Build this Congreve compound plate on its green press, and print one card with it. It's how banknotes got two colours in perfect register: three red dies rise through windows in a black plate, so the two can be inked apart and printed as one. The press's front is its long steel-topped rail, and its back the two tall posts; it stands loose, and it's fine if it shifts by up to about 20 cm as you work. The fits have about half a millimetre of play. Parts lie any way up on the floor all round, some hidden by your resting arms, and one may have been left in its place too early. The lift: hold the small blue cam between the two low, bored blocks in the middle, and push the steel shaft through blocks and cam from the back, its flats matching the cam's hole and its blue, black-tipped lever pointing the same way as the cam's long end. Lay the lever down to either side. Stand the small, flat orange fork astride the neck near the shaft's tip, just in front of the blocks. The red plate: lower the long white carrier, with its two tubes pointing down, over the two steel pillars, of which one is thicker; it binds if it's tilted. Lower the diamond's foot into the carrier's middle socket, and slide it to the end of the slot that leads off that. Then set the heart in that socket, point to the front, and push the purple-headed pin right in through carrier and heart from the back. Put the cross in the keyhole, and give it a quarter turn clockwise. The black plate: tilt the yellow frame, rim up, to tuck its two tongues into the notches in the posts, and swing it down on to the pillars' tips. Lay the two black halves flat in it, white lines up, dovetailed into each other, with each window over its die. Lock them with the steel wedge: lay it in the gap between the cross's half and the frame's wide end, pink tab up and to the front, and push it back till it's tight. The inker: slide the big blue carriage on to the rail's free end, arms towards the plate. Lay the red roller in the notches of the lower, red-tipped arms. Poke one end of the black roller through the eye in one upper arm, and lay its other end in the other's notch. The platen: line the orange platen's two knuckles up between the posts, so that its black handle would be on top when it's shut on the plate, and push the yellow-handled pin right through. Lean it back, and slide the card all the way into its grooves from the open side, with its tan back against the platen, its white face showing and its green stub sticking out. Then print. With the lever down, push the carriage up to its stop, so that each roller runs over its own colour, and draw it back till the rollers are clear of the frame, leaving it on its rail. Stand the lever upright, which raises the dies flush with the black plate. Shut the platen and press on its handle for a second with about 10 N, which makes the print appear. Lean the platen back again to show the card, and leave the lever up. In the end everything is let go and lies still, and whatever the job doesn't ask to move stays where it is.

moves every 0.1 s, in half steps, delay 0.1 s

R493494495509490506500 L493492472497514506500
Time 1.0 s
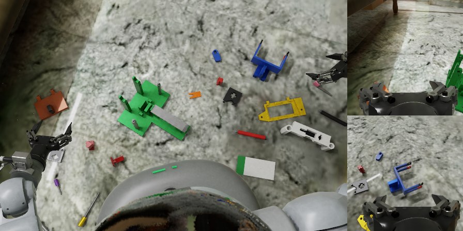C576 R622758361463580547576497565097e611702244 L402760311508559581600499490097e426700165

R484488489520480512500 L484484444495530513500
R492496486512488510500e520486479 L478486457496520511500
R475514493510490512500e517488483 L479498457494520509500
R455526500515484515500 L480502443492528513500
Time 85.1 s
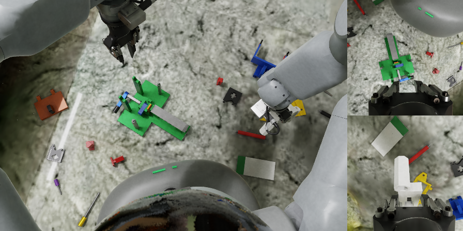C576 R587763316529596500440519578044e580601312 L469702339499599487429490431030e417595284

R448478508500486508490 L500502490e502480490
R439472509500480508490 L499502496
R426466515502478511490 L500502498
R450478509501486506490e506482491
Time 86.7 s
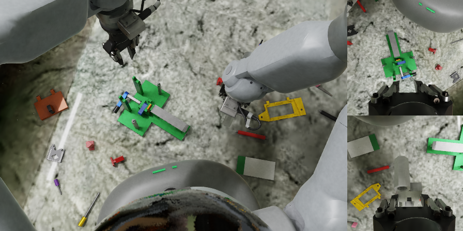C576 R544743323507599513409501542044e574585305 L469703338499600491427493432030e417591281

R449476511505486505490e503494494
R437472509505482507490
R422466512506476509490
R448476508505484507490
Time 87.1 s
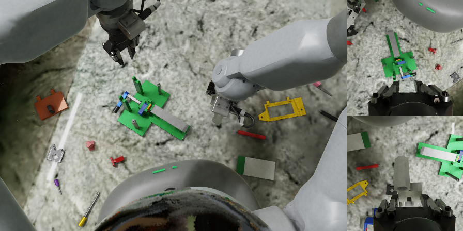C576 R533738325501599516405496531044e574583304 L469703338499600491427493432030e417591281

R448476508505484505490e503496496
R439472509507478505490e503496496
R422466512508476510490
R450478507505486507490
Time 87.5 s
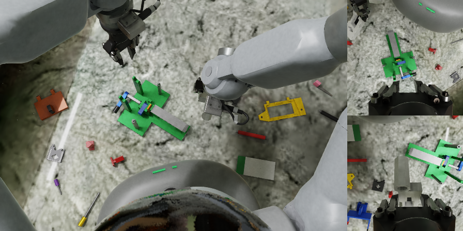C576 R523733327495598520402492518044e572581303 L469703338499600491427493432030e417591281

R450478507505484505490
R439472511509478506490
R428466515511474508490e504500501
R428466513511474508490e509506504
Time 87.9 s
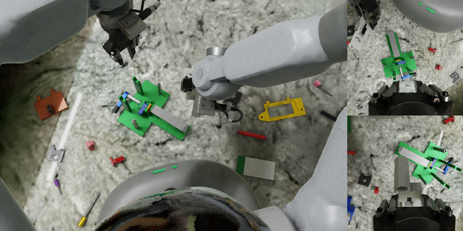C576 R512728328489596524401487504044e570579302 L469703338499600491427493432030e417591281

R424466512511476508490
R435470510511478506490
R435470512513474507490e497502504
R432468514515470507490e503508505
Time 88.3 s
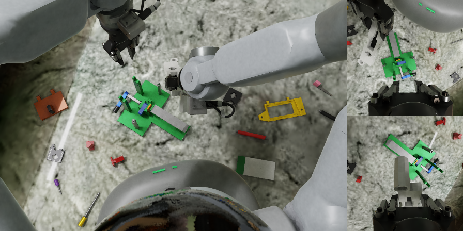C576 R500723330480594529402484486044e569579302 L469703338499600491427493432030e417591281

R448476508509480506490
R450476509511480506490
R445474510515474507490
R456478508513480505490e505510507
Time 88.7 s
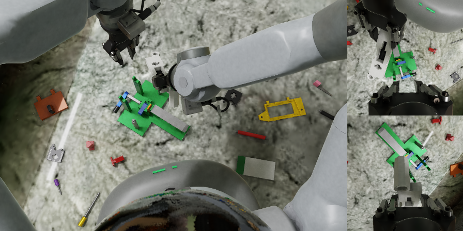C576 R490719332472590532407482468044e569580303 L469703338499600491427493432030e417591281

R464482506512482502490e510514510
R465484504511482506490
R467484502511482506490
R480490500507488503490
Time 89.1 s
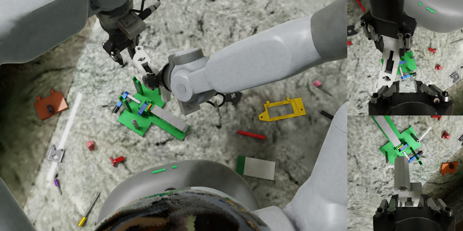C576 R483715333465586536413483454044e570581304 L469703338499600491427493432030e417591281

R484492501510488502490e507510505
R483490505512486502490e511512508
R482492501510486502490
R482490501510486502490
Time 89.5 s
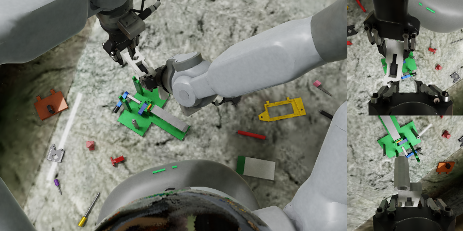C576 R480714334460583538417486445044e570583304 L469703338499600491427493432030e417591281

R486492499506490501490
R489492502514484503490e511510504
R485492503522474504490e513514507
R494500497512484502490
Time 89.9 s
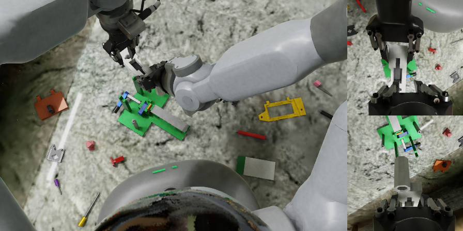C576 R477712334454579541425490435044e570583305 L469703338499600491427493432030e417591281

hold
hold
R498496502
R498496502
R498496502
R498496502
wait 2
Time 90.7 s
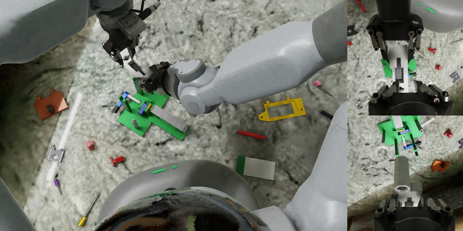C576 R477712334452578541428492431044e572584305 L469703338499600491427493432030e417591281

hold
Re523520508
Re544540516
Re551552520
Re552554518
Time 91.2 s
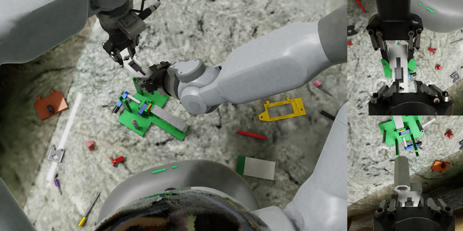C576 R477713334453578541428493431044e576589307 L469703338499600491427493432030e417591281

R498498502e550556515
R498498502e546558513
R498496502e545560510
R496496501e543562508
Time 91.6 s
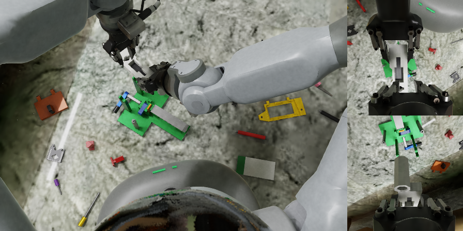C576 R477713334453578541428493431044e586600310 L469703338499600491427493432030e417591281

R496496501e541564508
R496496501e538566505
R498494502e536568503
R497494504e533568500
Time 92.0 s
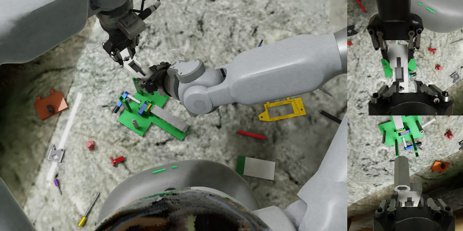C576 R477713334453578541428493431044e593613311 L469703338499600491427493432030e417591281

R497496504e531568498
R496496501e527570497
R497494504e523570494
R497494504e522570492
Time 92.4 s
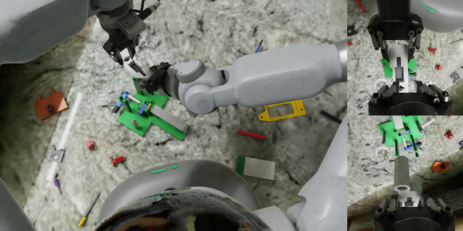C576 R477713333453578541428493431044e599627311 L469703338499600491427493432030e417591281

R497494504e518572489
R497494504e516574489
R497494504
R497494504
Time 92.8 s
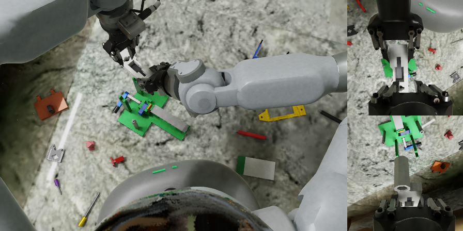C576 R477713334452578541428492431044e603640309 L469703338499600491427493432030e417591281

R500496502
R500500500
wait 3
L500518500498498498500
L500530500
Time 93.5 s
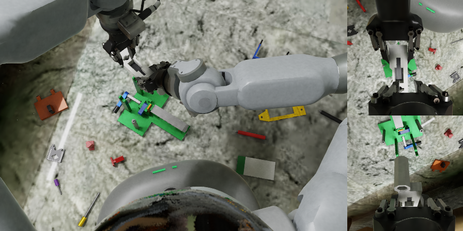C576 R477712334452577542428492431044e603641309 L469703339499600491427493432030e417591281

L498534498498498498500
L498528500
L498524498
L496520497
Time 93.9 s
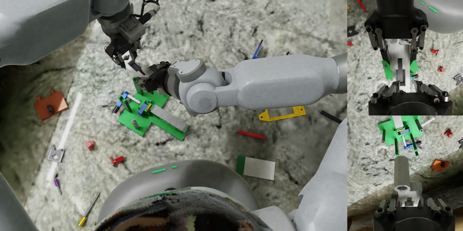C576 R477712334452577542428492431044e603641309 L469709339501600491428494431030e417594283

L498518498
L498514498
L498512498500500500491e489516502
L498510498500500500491e489516502
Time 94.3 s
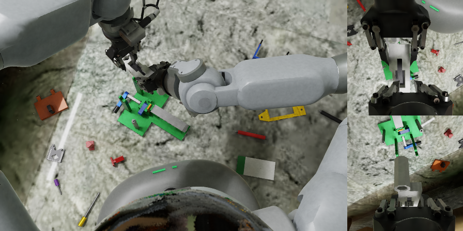C576 R477712334452577542428492431044e603641309 L469712338500600491428494431029e417595283

L499510496498498500494
L498510498
L498506500500500500478
L498504500500500500478
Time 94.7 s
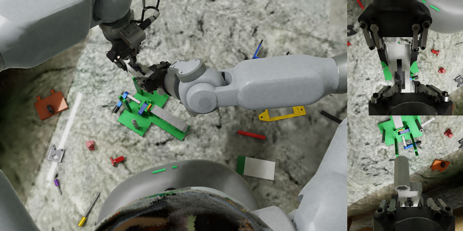C576 R477712334452577542428492431044e603641309 L469713338501600490428494431018e416597284

L498502500500500500487
L498502500500500500489
L500502500500500500489
L500502500500500500489
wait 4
R500500500500500500514
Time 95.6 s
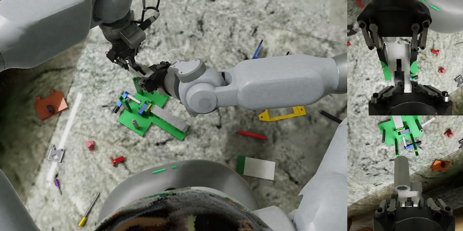C576 R477712334452577542428492431044e603641309 L469714338501600490428494431012e416597284

R500500500500500500514
R500500500500500500513
R502500502500502500505
hold
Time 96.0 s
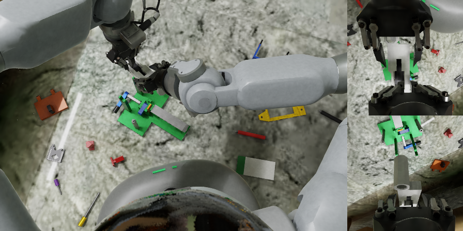C576 R477712334452577542428492431057e603641309 L469714338500600490428494431012e416598284

hold
hold
R507492495
R512482490
R519470485
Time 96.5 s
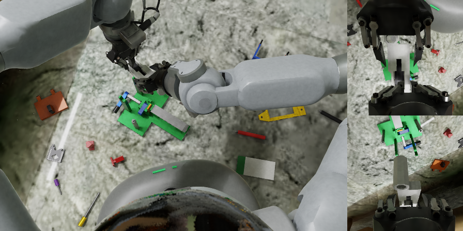C576 R477711333452577542427492432057e603641308 L469714338501600490428494431012e416598284

R524464482
R526462482
R526464482
R525474486495512507500 L498490500502514498490
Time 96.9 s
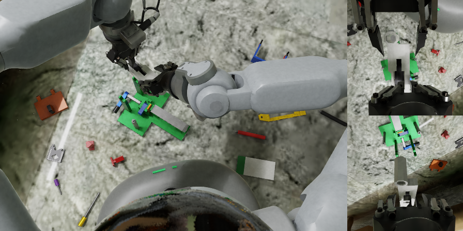C576 R481704329452577542427492432057e608638306 L469714338501600490428494431012e415597284

R523480488489522516500 L500480500505530497490
R524496490486528520500 L502490502507536495490
R526510491486528520500 L506504501507536495490e478514496
R526526493485528517500 L502524498505536495490e478528500
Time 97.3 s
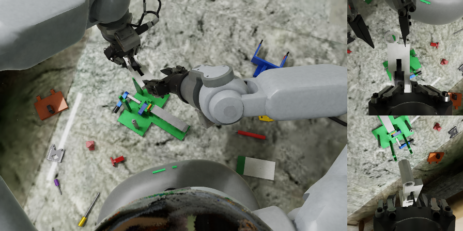C576 R485701327450575543419478445057e614639301 L469712339501600494416497447012e414597283

R525536495485528517500 L507538497505538495490
R527546497484528519500 L505554497505538497490
R529556495484526519500 L503562496505536497490
R531564500485526517500 L501572496505534497490e483556513
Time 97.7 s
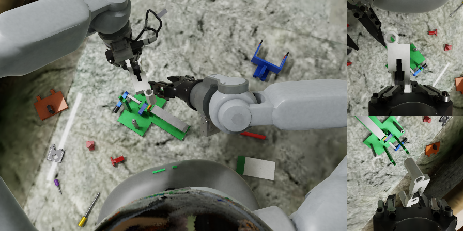C576 R489708327448572546415461465057e619644295 L469719339502600499404502471012e410602283

R529568499483526517500 L501576496504534499490e483562513
R520548502488518510500 L507552493500522498490
R520548504490516508500 L509548496500520498490
R517554505489518514500 L505560505507528497490
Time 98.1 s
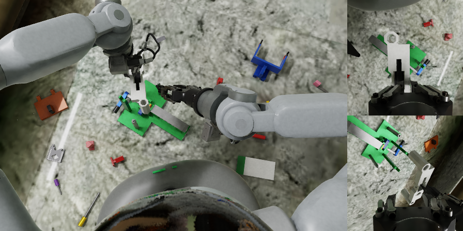C576 R493718327447570547416449482057e623649290 L469732339503600501400503491012e408611285

R522556502488516510500 L505560495502524498490
R523554506490518510500 L501560492500522500490
R519558508487520516500 L502566502504526499490
R522556502488518512500 L503562494502522498490
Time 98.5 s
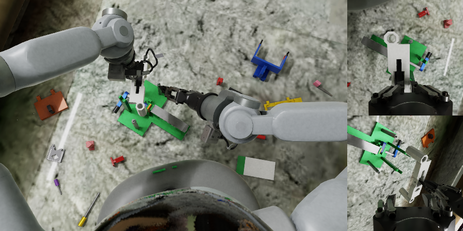C576 R495727327445568548421439496057e624653287 L469743340504600504400504509012e408618287

R523552506488518510500 L503562493502524500490
R517556505487520516500 L502566500506530501490
R517548507490516510500 L503558494502522500490
R517544507490516510500 L501552492502520500490
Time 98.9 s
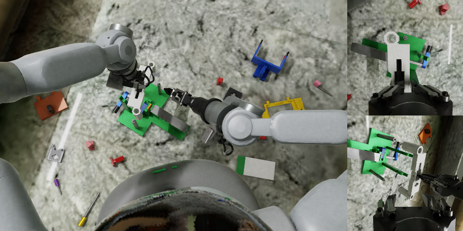C576 R498737328444567549428431511057e626657283 L469756340505600507404503527012e409626289

R511536508489516514500e504528476 L504548501504524501490e524508513
R513540505490516510500e505530474 L503548493502522500490e528504515
R509522508495510507500 L500528498502514502490
R505516505495508507500 L498522502504512503490
